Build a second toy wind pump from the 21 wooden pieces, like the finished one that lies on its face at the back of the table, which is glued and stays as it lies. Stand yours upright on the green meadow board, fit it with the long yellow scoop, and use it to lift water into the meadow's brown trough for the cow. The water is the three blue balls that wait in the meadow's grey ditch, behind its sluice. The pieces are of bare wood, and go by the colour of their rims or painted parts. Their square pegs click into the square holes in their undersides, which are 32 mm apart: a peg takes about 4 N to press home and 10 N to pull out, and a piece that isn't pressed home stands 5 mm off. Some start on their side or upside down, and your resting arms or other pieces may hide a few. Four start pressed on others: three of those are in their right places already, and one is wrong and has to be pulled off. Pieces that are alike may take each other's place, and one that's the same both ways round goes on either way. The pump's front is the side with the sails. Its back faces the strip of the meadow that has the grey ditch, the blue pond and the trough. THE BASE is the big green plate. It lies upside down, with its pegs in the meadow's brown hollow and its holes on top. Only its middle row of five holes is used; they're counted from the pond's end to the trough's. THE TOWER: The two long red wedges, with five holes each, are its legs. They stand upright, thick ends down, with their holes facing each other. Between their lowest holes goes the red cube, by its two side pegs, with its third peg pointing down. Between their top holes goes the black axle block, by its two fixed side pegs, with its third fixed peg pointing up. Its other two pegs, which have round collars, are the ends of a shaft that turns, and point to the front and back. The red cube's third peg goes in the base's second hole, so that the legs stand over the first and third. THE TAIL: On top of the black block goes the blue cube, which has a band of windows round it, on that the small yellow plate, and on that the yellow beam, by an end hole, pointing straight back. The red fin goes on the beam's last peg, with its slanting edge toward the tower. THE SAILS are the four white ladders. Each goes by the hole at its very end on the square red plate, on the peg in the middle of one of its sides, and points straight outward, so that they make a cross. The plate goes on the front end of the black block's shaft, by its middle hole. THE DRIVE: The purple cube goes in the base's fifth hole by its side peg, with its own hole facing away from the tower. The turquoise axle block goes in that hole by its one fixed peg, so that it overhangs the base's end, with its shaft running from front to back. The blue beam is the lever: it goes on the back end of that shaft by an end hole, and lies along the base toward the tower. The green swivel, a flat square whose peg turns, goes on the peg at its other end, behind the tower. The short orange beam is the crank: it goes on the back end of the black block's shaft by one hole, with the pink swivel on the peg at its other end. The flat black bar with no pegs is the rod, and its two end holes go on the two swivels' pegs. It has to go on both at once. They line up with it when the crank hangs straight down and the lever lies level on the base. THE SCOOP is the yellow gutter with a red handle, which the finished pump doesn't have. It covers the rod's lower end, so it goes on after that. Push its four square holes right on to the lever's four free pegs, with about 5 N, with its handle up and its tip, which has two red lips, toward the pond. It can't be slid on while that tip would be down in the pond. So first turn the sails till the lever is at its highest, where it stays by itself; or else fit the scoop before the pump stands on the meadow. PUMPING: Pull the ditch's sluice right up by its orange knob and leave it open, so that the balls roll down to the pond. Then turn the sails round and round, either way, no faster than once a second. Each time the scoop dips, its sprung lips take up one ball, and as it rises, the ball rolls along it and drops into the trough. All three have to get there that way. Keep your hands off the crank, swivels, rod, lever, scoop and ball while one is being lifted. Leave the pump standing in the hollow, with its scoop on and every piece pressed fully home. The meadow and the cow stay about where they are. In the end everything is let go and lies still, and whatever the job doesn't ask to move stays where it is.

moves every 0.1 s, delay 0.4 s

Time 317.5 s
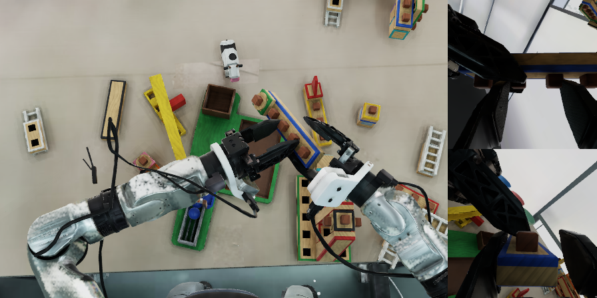C572 R529671308428506569548433556050e586668241 L527673314588501547457545579045e445673272

R521501480
R524500481495497497500
R522496489494495495500
R519504498489494492500
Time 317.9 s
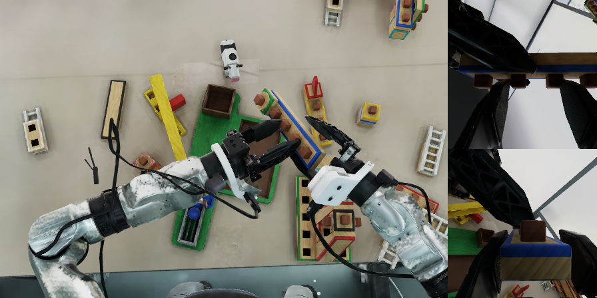C572 R530672308429509570548433557050e586667239 L528672314588499547459545579045e445674272

R520515502484495491500
R519520504482495490500
R519525505481496491500
R520528505480497491500
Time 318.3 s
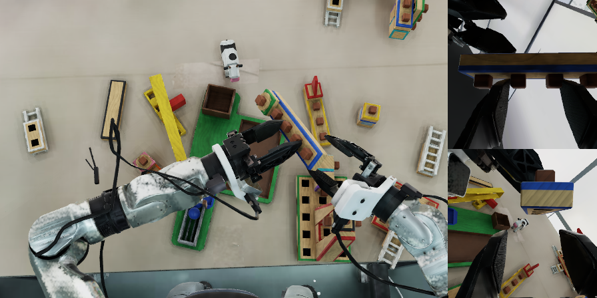C572 R538676302428521566542437566050e586663233 L528671313589498546459545579045e446674272

R522536504477498491500
R524543503474499489500
R524541502475499487500
R524537502476498486500
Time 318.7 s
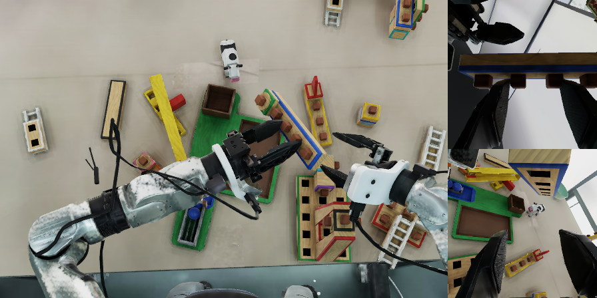C572 R543679304427541554527444578050e585658238 L528671313589498546459545579045e446674272

R523535503478498487500
R523533503478498487500
R522532503479498487500
R516522501486499491500
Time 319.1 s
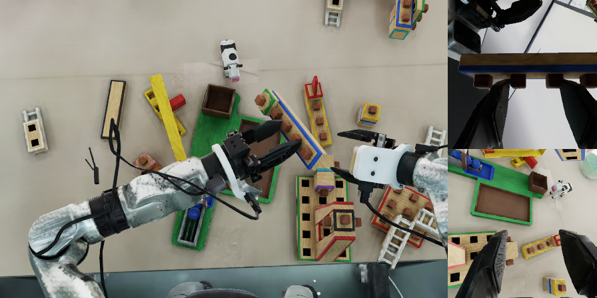C572 R549688306430561538517463591050e584664247 L528671313589498547459545579045e445674272

R515519500488499492500
R512516500489497493500
R510515502490497493500
R509511500494499495500e494493510
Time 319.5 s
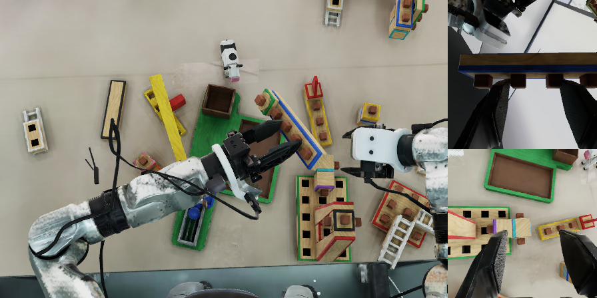C572 R554696309439576519510483598050e580668257 L528671313588498547459545579045e445674272

R506510499496499496500
R501509499496499499500
R500509501497499499500
R500507501497499499500
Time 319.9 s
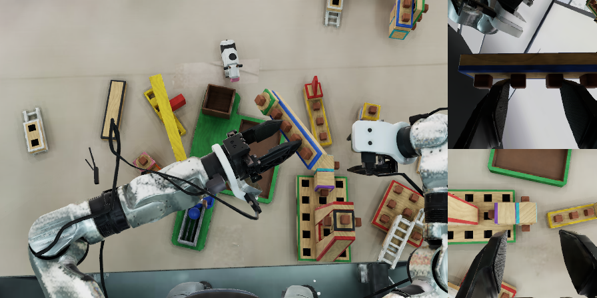C572 R558701310445583509506494600050e576669263 L528671313588498547459545579045e445674272

R501507501498499498500
R501507501498499497500
R500505501
R500502501e497494504
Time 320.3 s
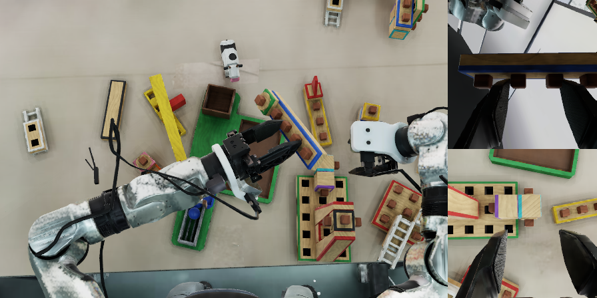C572 R559705310446584505506498600050e575669265 L528671313588498547459545579045e445674272

Re498493503
hold
hold
R499498501
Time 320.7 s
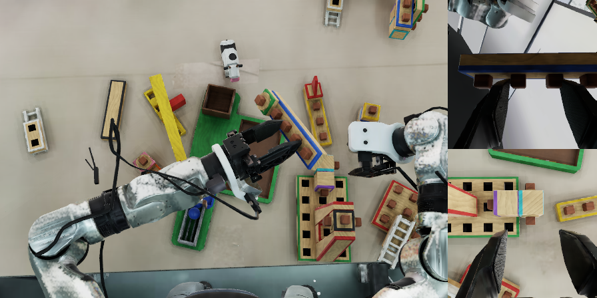C572 R559707310448585502505500600050e574669266 L528671313588498547459545579045e445674272

R499498501
hold
hold
hold
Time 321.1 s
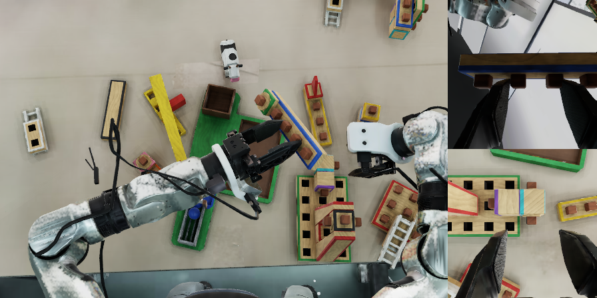C572 R559707310448586502504501600050e574668267 L528671313588498547459545579045e445674272

hold
R497509501500500500486
R494517502499500500486
R493521502499499500493
